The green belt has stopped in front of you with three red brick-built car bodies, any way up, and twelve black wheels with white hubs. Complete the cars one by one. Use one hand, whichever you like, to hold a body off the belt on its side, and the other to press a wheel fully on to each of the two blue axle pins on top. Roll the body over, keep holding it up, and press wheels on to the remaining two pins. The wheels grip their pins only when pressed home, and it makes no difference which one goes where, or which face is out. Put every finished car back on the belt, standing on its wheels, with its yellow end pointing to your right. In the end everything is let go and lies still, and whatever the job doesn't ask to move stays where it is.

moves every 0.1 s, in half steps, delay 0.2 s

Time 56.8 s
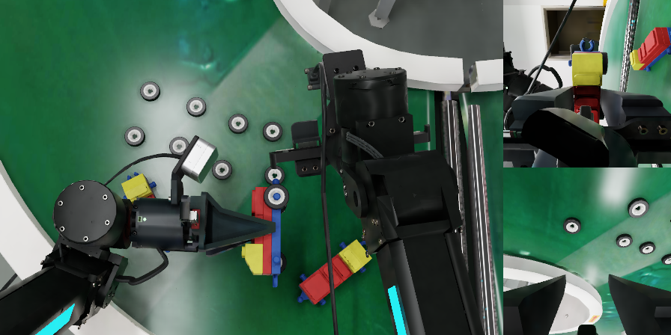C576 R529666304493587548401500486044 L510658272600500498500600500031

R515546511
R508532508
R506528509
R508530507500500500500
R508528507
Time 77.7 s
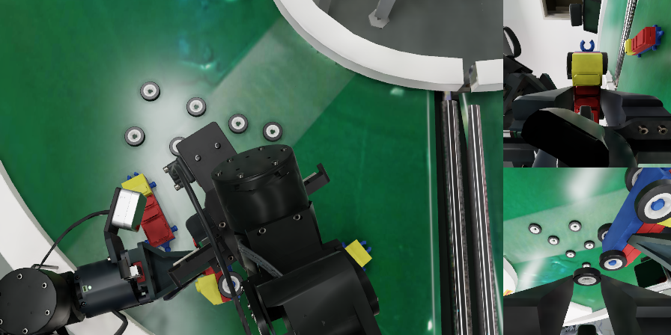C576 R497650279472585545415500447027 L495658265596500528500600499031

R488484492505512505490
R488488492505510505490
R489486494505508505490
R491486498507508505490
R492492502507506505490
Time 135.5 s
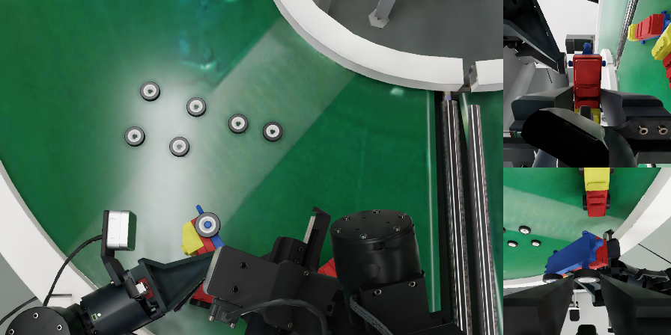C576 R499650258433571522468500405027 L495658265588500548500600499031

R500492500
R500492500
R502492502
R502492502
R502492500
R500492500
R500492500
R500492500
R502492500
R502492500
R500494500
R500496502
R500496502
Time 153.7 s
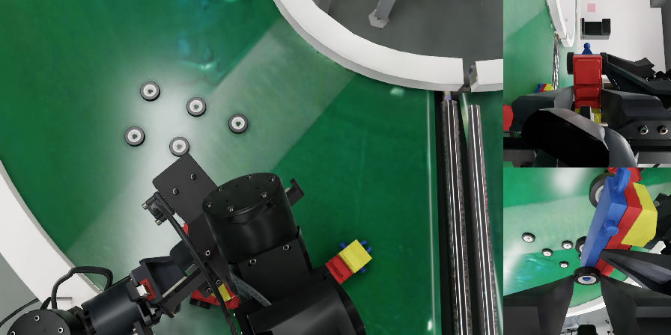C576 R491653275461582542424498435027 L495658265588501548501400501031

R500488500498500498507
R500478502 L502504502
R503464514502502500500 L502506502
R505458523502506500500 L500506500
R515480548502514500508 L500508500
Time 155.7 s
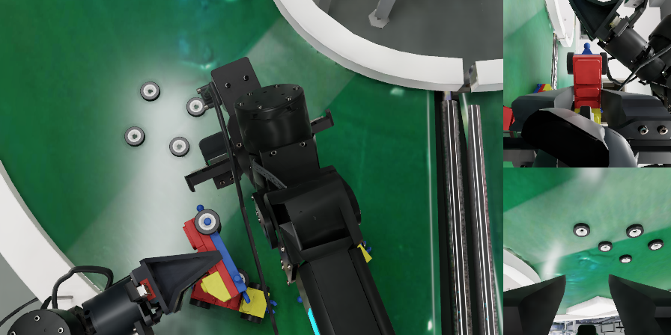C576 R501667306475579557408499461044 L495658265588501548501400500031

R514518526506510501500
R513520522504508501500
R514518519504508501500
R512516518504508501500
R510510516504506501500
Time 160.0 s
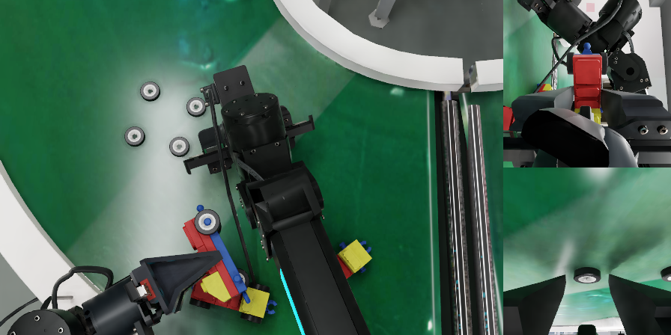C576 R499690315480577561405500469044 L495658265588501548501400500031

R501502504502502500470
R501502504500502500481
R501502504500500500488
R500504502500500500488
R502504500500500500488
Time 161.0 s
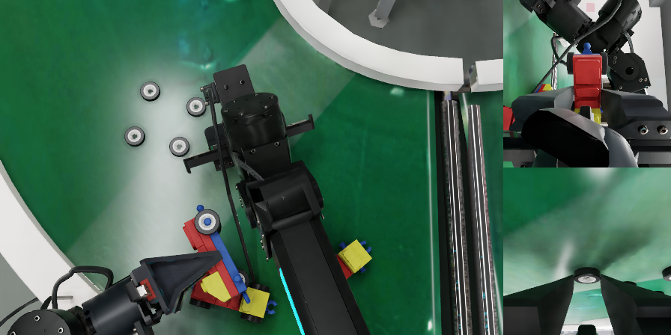C576 R499690315480577561405500469027 L495658265588501548501400500031

R502502502
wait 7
R502486500
R503468497
R522442481497488497490
R537420465495476495490
R552406450495466495490
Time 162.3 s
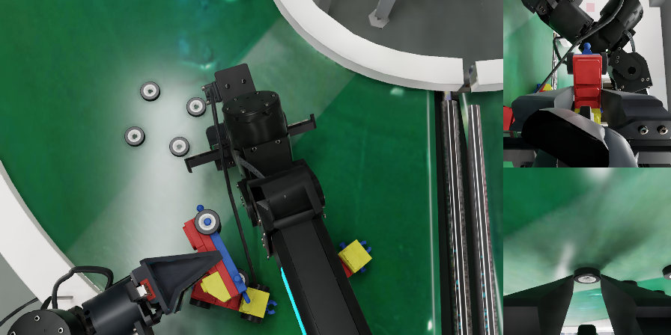C576 R500689314480578559405500468027 L495658265588501548501400500031

R556414437495462495490
R546426418495458497490
R536428410496456499490
R518426406498454502490
R505428403501452504490
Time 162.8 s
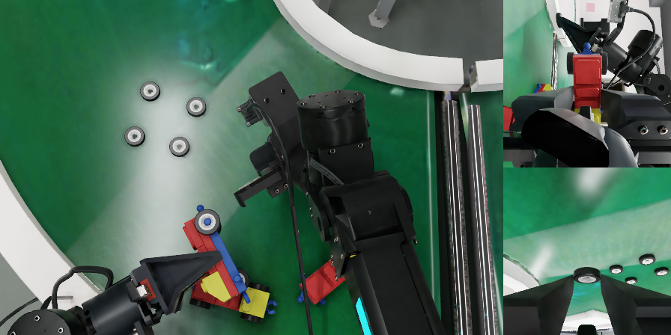C576 R513670301469582549416501446027 L495658265588501548501400500031

R487440411501456506490
R476450419501462506490
R473458430501468506490
R467460432504468507490
R458458431504468509490
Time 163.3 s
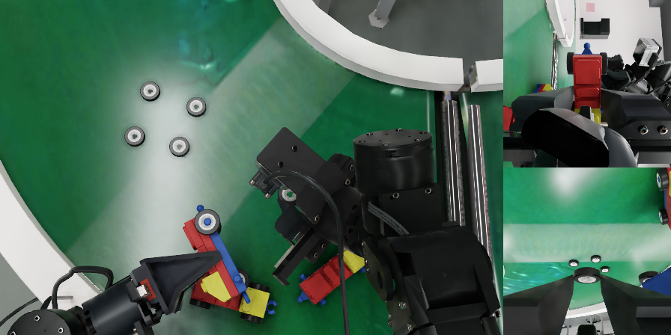C576 R514657282454581537436499423027 L495658265588501548501400500031

R457462436504470509490
R459466441502474508490
R464472448502476508490
R469476453501480506490
R478480464501486506490
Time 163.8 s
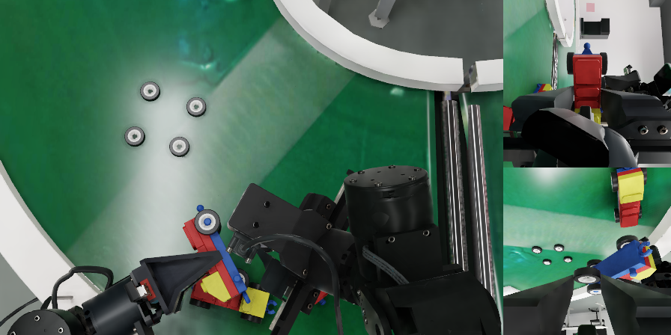C576 R506651268445579528454498411027 L495658265588501548501400500031

R480484472501488506490
R480486474501488506490
R480486476501490506490
R483486477501490506490
R484486481501492506490
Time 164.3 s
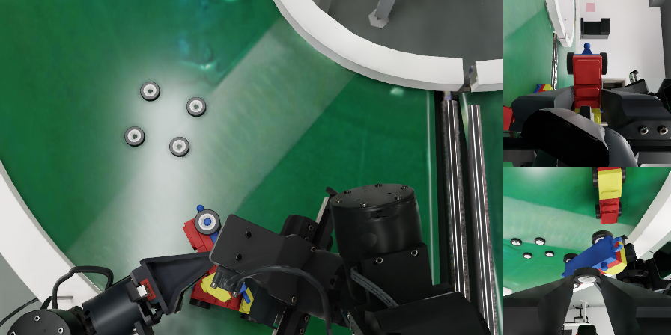C576 R503649262441577523462498407027 L495658265588501548501400500031

R484492483501494506490
R482496485501494506490
R483494489501494506490
R488490492503496503490
R490488492
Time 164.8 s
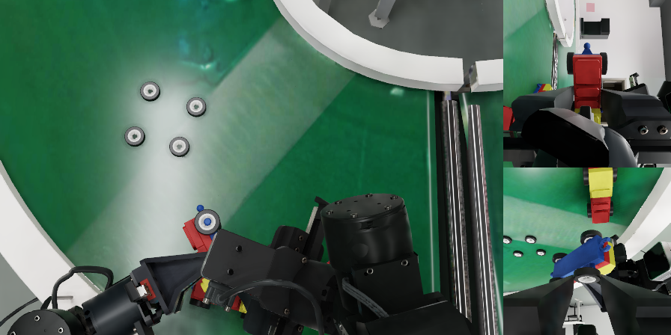C576 R500650260439577521466498406027 L495658265588501548501400500031

R492488493
R495488495
R495488495
R495488495
R495488495
R495488495
R495488495
R495492495
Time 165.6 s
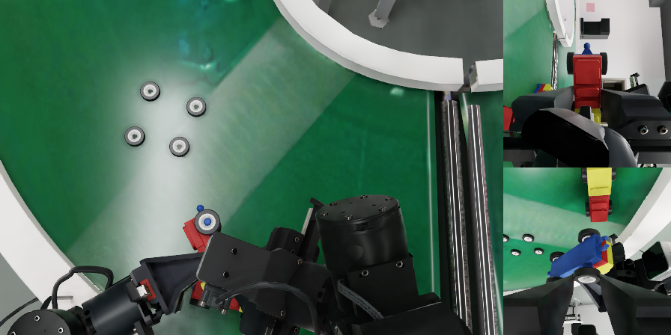C576 R500650260439577520466498406027 L495658265588501548501400500031

R497496497
R498498498
R498498498
R498498498
R498498498
R498498498
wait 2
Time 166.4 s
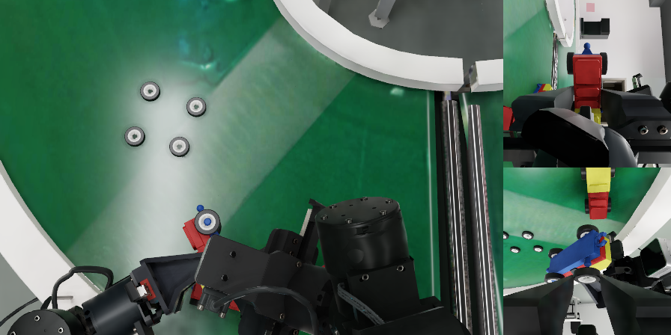C576 R499649259438576521467499406027 L495658265588501548501400500031

hold
R502504498
R502508498
R502512498
R502512502
R500512502
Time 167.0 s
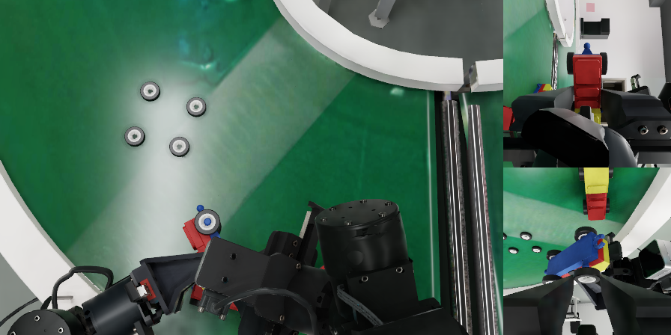C576 R499650259438576520467498406027 L495658265588501548501400500031

R500512502
R502514500
R502516500
R502510500 L500496500
R502506500
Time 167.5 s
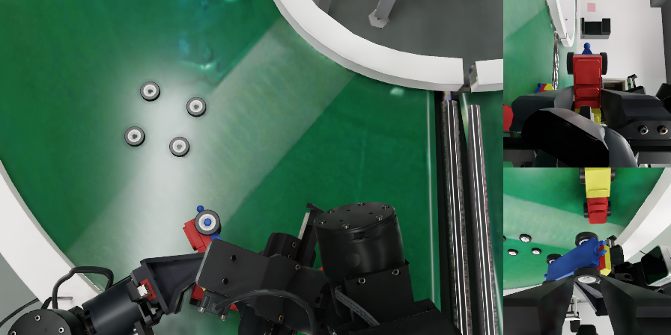C576 R499653259438575521467499406027 L495658265588501548501400501031

R502504500
R502504500
R502504500
R502504500
R502504500
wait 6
R502500500498500500514
R502498500498500500511
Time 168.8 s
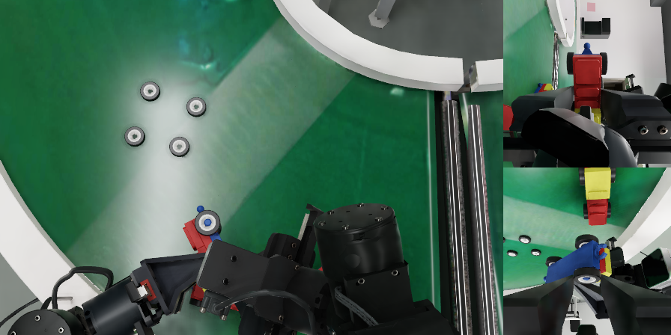C576 R499653259437575521467499406027 L495658265588501548501400500031

R502486500500500500507
R500474500
R503462505503498495500 L500504502
R508454507505494493500 L500504502
R520470508506486482500 L498510511493496504490
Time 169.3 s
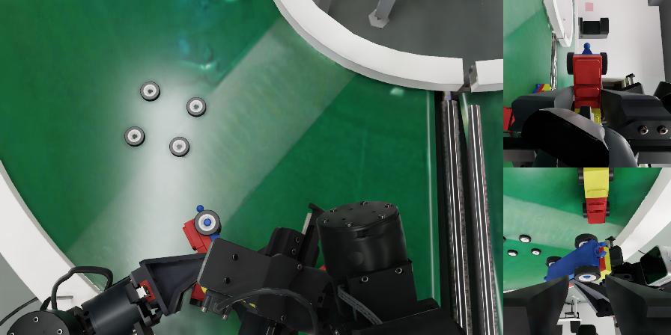C576 R499651259438576520467498406037 L495657265588500547501400499031

R528490508509480474500 L494516520487494505490
R536512506509476467500 L487526536476488511490
R538522506511474467500 L481534545468484515490
R540532506509472467518 L473542545461480519490
R541536508509470467518 L468546540458480522490
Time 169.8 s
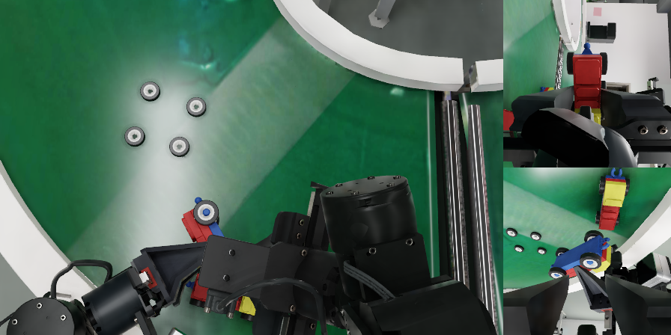C576 R504646261449584518481509402037 L494659269586507551504400507031

R540540506507468468510 L464542530458482522490
R540542504506466470500 L462540523458482522490
R540544504504466471500 L460538513458484522490
R539542502502466471500 L459536507458484522490
R539540500500464471500 L461534500458484522490
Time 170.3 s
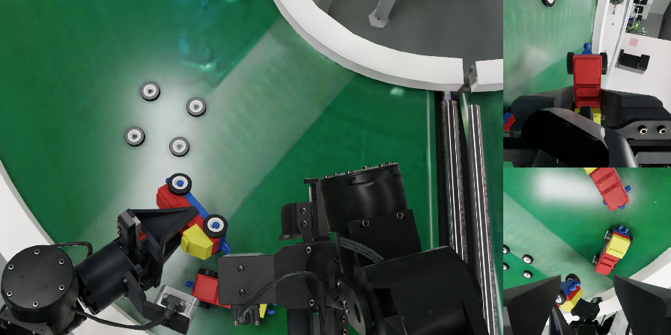C576 R514656263467593513508517402054 L486666278574536557515409537031

R541540499498464472500 L464530496458484522490
R540542497496464472500 L465528491458484522490
R540542497496462474500 L467526489458484523490
R538540496495464477500 L470526486458486523490
R536540494493466479500 L474526485458486523490
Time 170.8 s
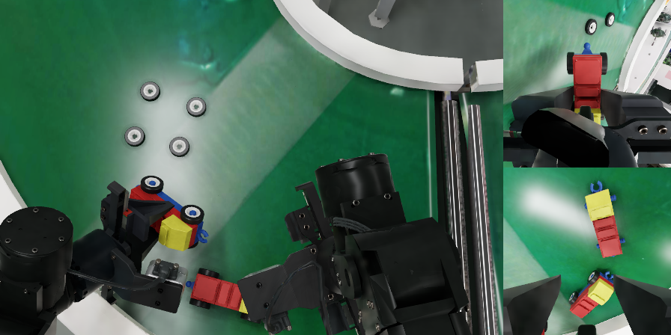C576 R522666264485599506538512408054 L478671279558563551522427565031

R529538494492472481500 L478528484458486523490
R525536493493476485500 L480526484458486525490
R517530494496484491500 L484524483459488527490
R511526495497490495500 L486526483459488529490
R504516499 L487526480462490531490
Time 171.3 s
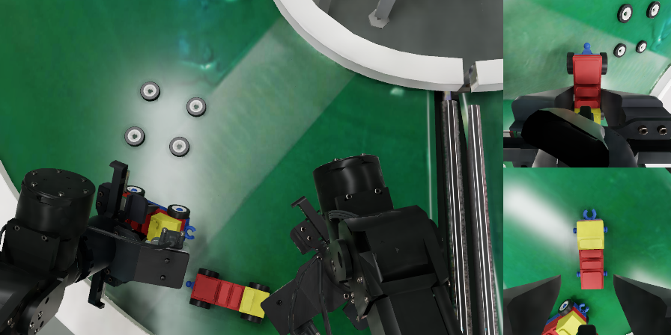C576 R529675263499600500558501419054 L472674278538585536525454585031

R502508500 L485524477462490533490
L484522475465492534490
L484520473466492534490
L484524473471494529490
L484526475475496524490
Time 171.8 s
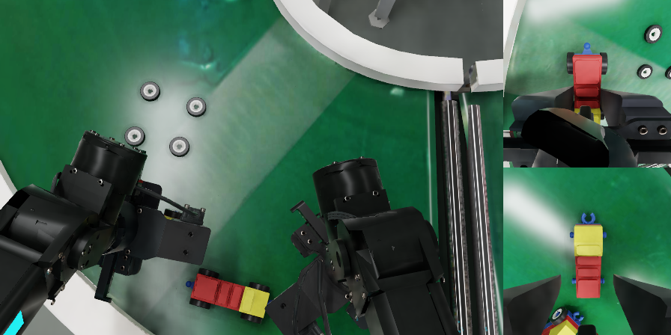C576 R530678263500600500561500421054 L470679277513598514525483595031

L487526480483498516490
L493522485490498508490
L497518488493500504490
L497522488494500501490
L497518488494502501490
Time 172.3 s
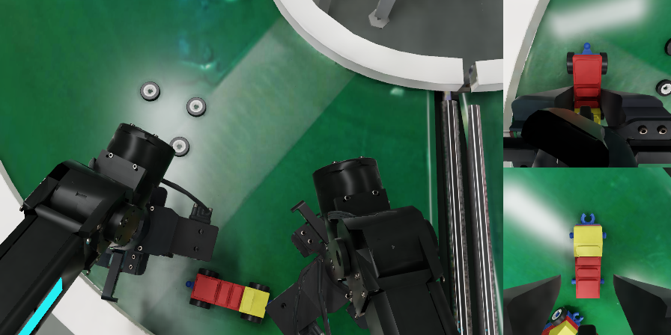C576 R530678263500600500561500421054 L468683275500600504523496597031

L499516488494502501490
L500516490494502501490
L499516488494502501490
L497512488494500501490
L497508488494500501520
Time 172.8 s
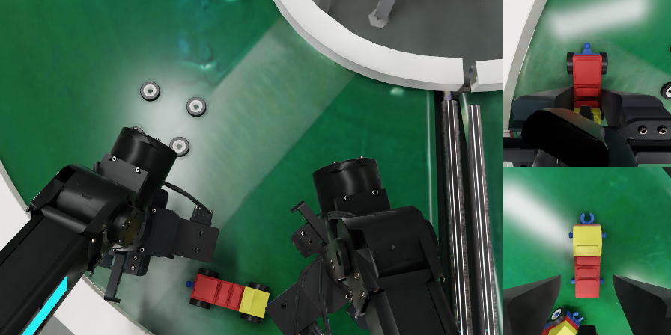C576 R530678262500600499561499421054 L468686275500600504523496597031

L497506488494502501520
L497506488494502501514
L497506488492502502500
L497506488494502501500
L497506488494502501500
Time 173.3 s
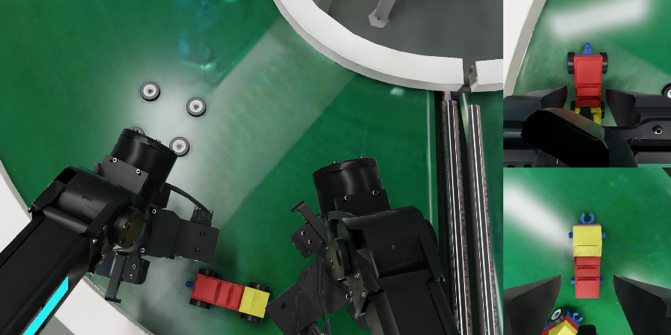C576 R530678262500600499561499421054 L468686275500600504523496597049

L497504488494502501500
L497504488494502501500
L497504488494502501500
L497504488494502501500
L497504488494502501500
L497504488494502501500
L500504490
L500504492
L501502496
L501504496
L501504496
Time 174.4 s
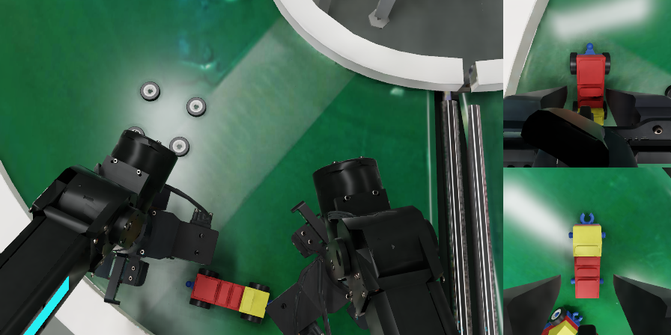C576 R530678262500600499561499421054 L468687274499600503523497597049

L502502498
L502502498
L501502496
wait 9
R500518500 L500494500
R500536502 L500488500
R501546504 L500474502
R499542506 L503466503
R499532506 L503466503
